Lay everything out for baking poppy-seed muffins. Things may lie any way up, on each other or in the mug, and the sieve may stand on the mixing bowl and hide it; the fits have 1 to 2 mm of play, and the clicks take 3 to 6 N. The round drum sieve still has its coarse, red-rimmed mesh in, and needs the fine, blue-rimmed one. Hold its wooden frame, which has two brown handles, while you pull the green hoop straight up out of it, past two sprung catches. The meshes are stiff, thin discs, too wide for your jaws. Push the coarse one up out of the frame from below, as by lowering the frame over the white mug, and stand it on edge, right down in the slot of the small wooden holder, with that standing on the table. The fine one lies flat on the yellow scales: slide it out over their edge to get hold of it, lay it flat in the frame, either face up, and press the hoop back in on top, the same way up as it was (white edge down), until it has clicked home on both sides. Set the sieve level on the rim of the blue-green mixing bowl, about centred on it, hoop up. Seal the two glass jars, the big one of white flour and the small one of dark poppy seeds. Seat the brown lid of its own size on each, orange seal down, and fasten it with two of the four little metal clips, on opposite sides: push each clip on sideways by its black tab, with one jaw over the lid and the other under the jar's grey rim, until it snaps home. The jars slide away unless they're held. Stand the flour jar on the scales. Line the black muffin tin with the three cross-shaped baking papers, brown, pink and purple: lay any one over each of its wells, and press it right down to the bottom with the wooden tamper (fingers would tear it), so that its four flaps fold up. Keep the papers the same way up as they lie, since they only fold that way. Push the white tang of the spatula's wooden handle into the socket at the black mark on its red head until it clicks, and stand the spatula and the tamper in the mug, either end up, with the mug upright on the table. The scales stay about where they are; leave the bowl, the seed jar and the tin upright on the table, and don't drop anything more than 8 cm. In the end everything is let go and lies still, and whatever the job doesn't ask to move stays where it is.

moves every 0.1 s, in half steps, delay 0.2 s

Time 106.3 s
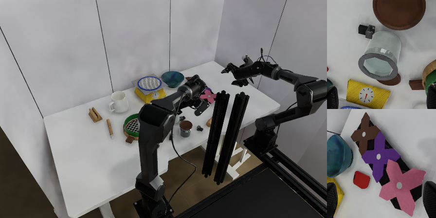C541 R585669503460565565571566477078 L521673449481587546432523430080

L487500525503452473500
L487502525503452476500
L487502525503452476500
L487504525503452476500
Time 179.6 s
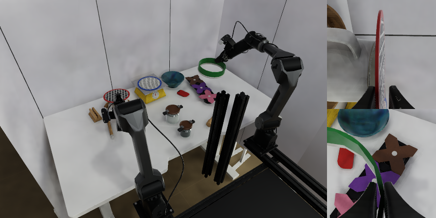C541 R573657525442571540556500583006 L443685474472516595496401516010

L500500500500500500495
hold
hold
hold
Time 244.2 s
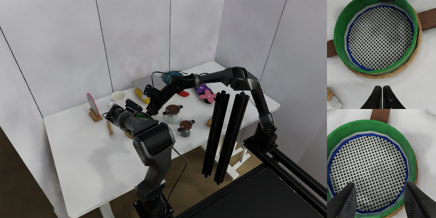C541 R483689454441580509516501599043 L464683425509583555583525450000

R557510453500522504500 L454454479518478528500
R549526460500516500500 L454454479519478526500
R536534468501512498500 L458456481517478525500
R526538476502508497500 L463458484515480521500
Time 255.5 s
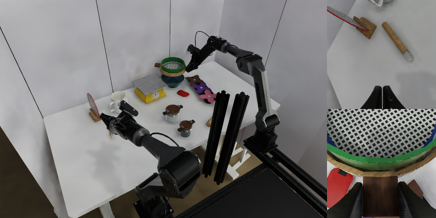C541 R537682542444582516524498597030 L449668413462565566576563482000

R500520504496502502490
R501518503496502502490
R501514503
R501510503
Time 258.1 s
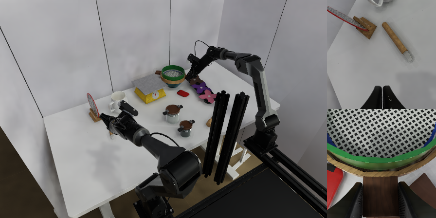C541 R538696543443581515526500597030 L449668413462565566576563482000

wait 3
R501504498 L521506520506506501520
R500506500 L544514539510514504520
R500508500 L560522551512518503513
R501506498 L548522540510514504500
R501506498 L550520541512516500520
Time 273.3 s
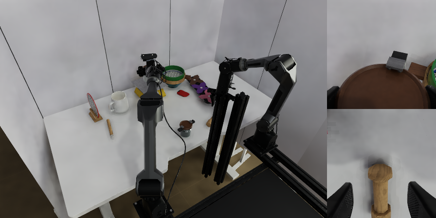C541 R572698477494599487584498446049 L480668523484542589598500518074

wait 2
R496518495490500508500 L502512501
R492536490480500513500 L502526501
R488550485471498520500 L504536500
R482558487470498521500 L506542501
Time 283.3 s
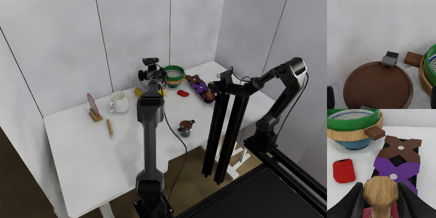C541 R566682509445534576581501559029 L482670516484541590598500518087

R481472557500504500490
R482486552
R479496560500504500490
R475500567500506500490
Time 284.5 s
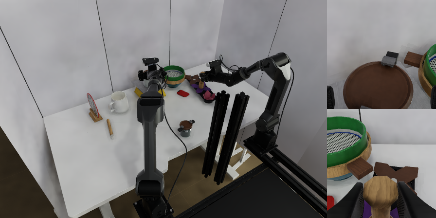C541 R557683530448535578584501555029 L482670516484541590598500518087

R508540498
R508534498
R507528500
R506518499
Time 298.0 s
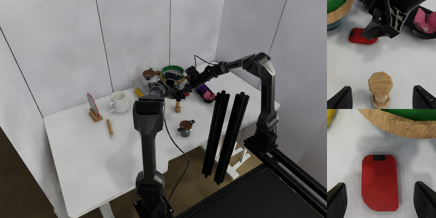C541 R534701521449576540562500579060 L517679479539563567587500450054

R498496499 L498504499
hold
hold
hold
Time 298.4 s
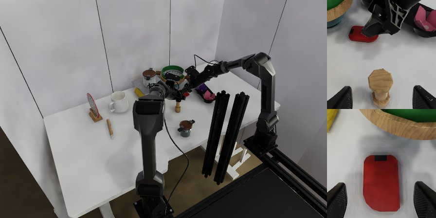C541 R534701521449577539561500579060 L517679479538564567587500451054

L508524517
L515546536
L517554541
L515542536
L511524528
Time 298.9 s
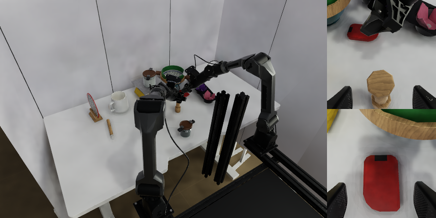C541 R534701521449577539561501579060 L519686482538564566587499451054

L506508520
L503500514
L504496509
L502494508
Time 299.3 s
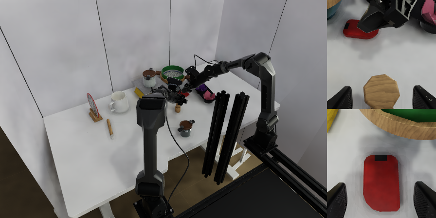C541 R534701521449577539561501579060 L520690484538564566587499451054

L502494508
L501494506
L501498503
hold
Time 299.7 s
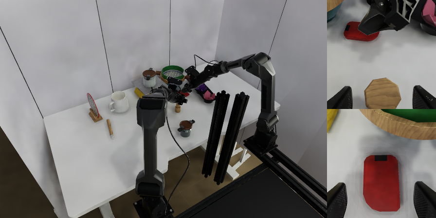C541 R534701521449577539561501579060 L520689485538564567587499451054

L502500501500502500460
L502500501500502500460
L500500500500502500461
L501500498500502500471
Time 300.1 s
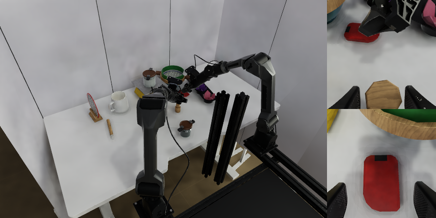C541 R534701521449577539561501579060 L520689486538564567587500451034

L501484498500502500471
L499466497500500500471
L499454497
L497444498
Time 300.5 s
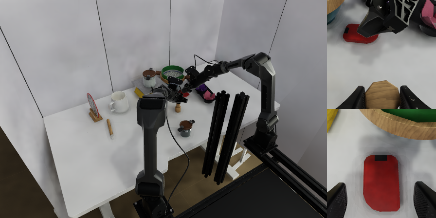C541 R534701521449577539561501579060 L521689486539564567587500450030

L471418501503494499490
L444398503503490499490
L410398505503482499490
L384406508503478499490
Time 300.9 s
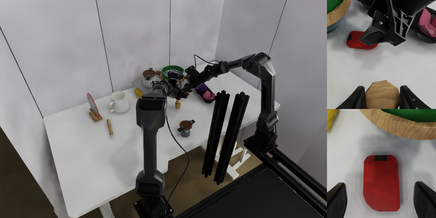C541 R534701521449577539561501579060 L519679486538564567587500450030

L387430507500478500490
L400444506500480500490
L408452504500482500490
L441466501502488501490
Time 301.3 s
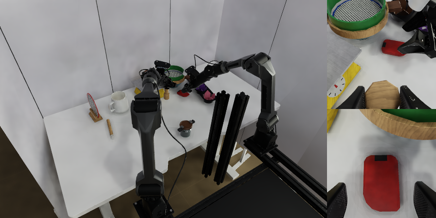C541 R534701521449577539561501579060 L503668488531564571592500460030

L440468502502488501490
L430468503502486501490
L416464506502482501490
L406470507500480500490
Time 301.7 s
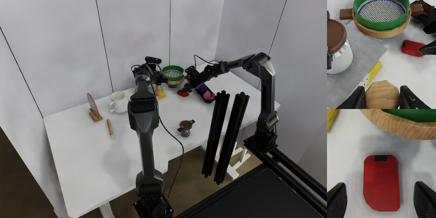C541 R534701521449577539561501579060 L491662489526564572594500467030

L406476507500480500490
L407480506500482500490
L434486504500486500490
L434488504500486500490
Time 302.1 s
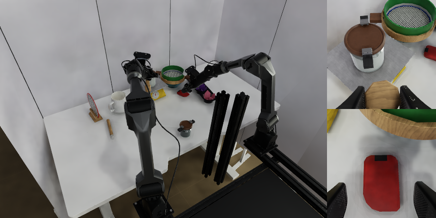C541 R534701521449577539561501579060 L478657491519563575597500475030

L426488506498484499490
L413486507498482499490
L402488505500480500490
L402492505500480500490
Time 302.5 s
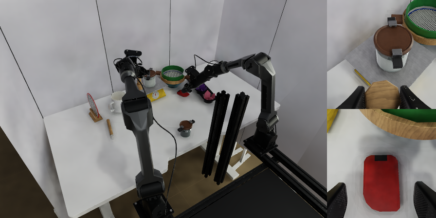C541 R534701521449577539561501579060 L466655492513563576599500483030

L410496505500482500490
L432498503500486500490
L447508502500488500490
L455514500500490500490
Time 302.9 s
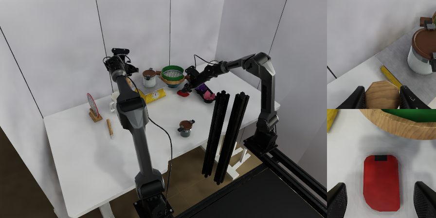C541 R534701521449577539561501579060 L453654493507563577600500491030

L461516502500490500490
L463512503502492501490
L465508504503492502490
L467504503503492502490
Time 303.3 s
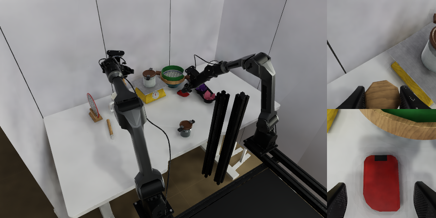C541 R534701521449577539561501579060 L447658493504565576600499495030

L472502504503492502490
L475502503503494502490
L474502505503494502490
L475500503503494502490
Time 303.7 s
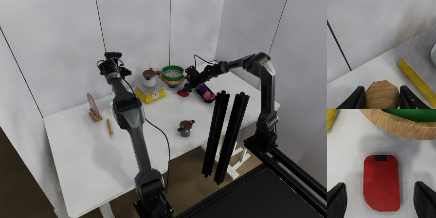C541 R534701521449577539561501579060 L444660494503565576600499498030

L479496503503494502490
L485492502503496502490
L486490500505496503490
L486492500503496502490
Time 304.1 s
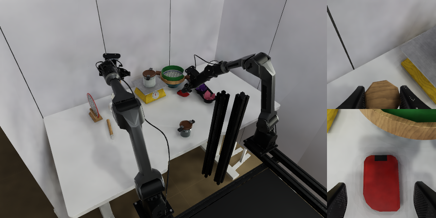C541 R534701521449577539561501579060 L443661494502565576600499499030

L487492499
L491494499
L493494500
L497496501
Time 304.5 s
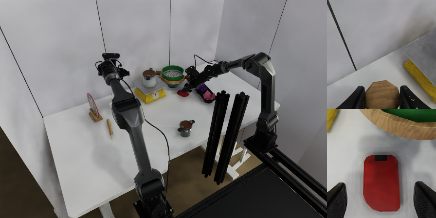C541 R534701521449577539561501579060 L442661494501564577600499500030

L498496499
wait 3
L500510500
L501524498
L501542498
L503552499
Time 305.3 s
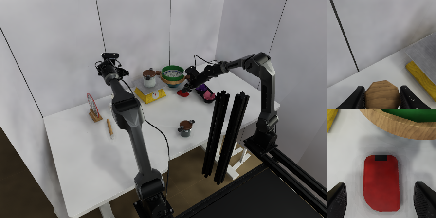C541 R534701521449577539561501579060 L441661494499564577600500501030

L502558501
L502562501
L502562501
L502564501
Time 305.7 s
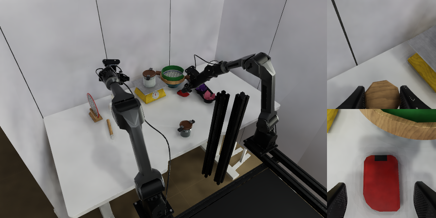C541 R534701521449577539561501579060 L441671494499564577600500501030

L502566501
L502570501
L502568501
L503562499
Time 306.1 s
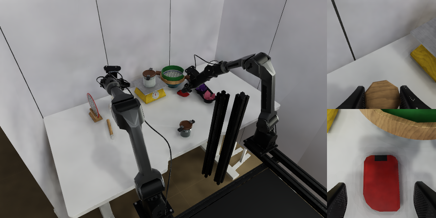C541 R534701521449577539561501579060 L441679494499563578600500501030

L503544499
L503528499
L504518498
L504516498
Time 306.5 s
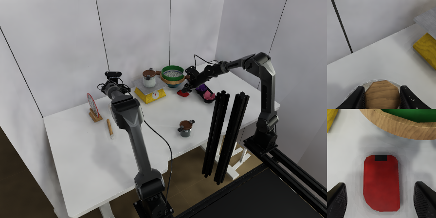C541 R534701521449577539561501579060 L441685494499563578600500501030

L504516498
L504516498
L504514498498502499516
L504512498498502499516
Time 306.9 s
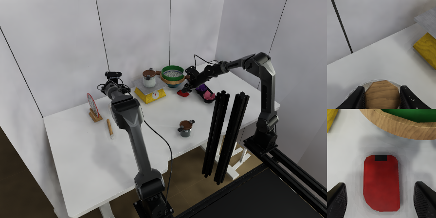C541 R534701521449577539561501579060 L441685494499563578600500501030

L503506499498500499513
hold
L502482482
L502462463
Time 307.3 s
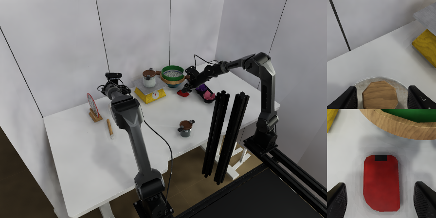C541 R534701521449577539561501579060 L441686494500563578600500500044

L503444450
L503432446
L503456438487496501500
L502484433474490500500
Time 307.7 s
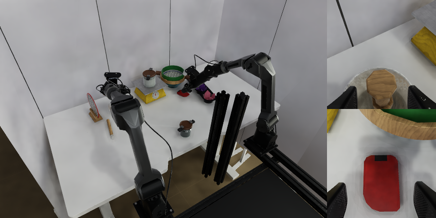C541 R534701521449577539561501579060 L441680488499563577600500501044

L496512424462482500493
L493526420458480500493
L494534419458478500491
L496536420457478501495
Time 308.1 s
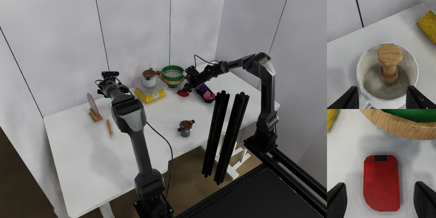C541 R534701521449577539561501579060 L439679478494573568600501508040

L497542422457480501493
L494546423458480500495
L496530446471486501500
L497530448473486502500
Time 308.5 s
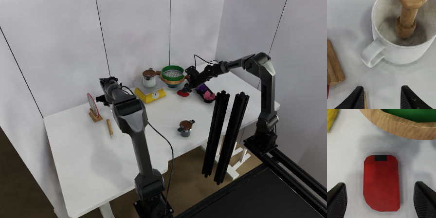C541 R534701521449577539561501579060 L437686466487587547598505519030

L497532451473486502500
L499534450471486501500
L501526465481492500500
L502524471484494499500
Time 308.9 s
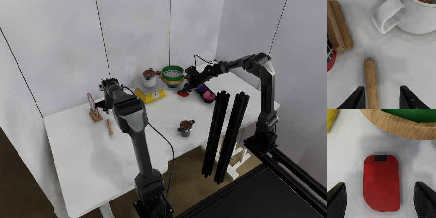C541 R534701521449577539561501579060 L436691458483593532596509526029

L503524473484494499500
L501522472483494501500
L501522472483494501500
L502518478486496500500
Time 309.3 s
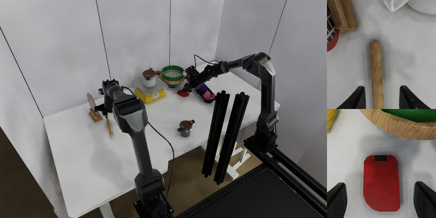C541 R534701521449577539561501579060 L435695453482596523595511530029

L503516480488496500500
L503516480488496500500
L503516480488496500500
L502514482490496501500
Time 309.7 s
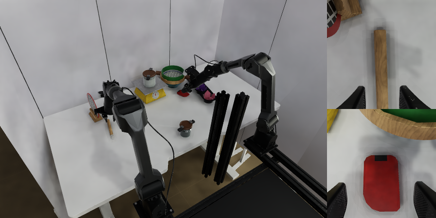C541 R534701521449577539561501579060 L435697450481597518594513531029

L504510486492498502500
L504506490494498501500
L504504493
L503502495
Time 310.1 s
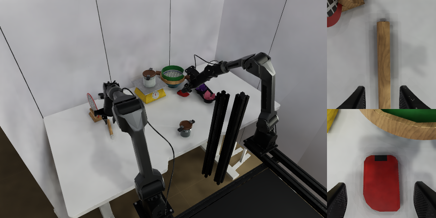C541 R534701521449577539561501579060 L435698449481597514594514533029

L503502495
L503502495
L504502498
hold
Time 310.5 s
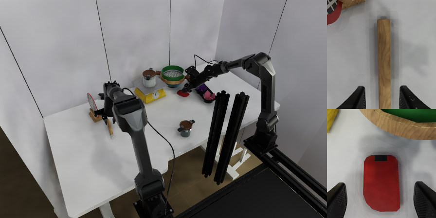C541 R534701521449577539561501579060 L435698448480597513593514533029

hold
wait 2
R487526509 L493528500
R473550516 L486558503
R467564522 L482568506
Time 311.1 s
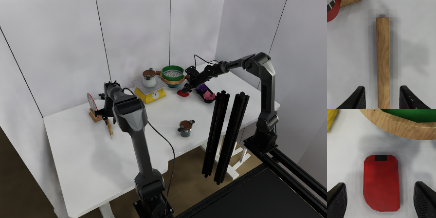C541 R534701521449577539561501579060 L435699448480597512593515533029

R475560517 L481556507
R482548514 L483538508
R489530510 L486518508
R494518506 L490506505
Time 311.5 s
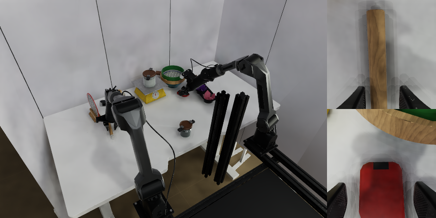C541 R530709524449577539561501579060 L435709448481598511594514531029

R496512502 L491502504
R497512501 L492502502
R497512501 L493502500
R497514501 L493502500
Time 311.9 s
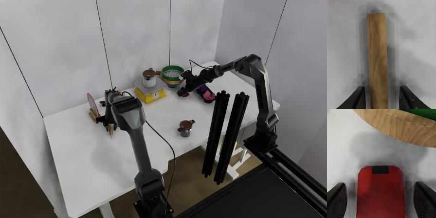C541 R529710525449576539561501579060 L434710449481597512594515532029

R500510500 L493502500
R500506500 L496502500
R500502500501500498494 L497504498500498500494
R500502500501500498494 L498504499498498499494
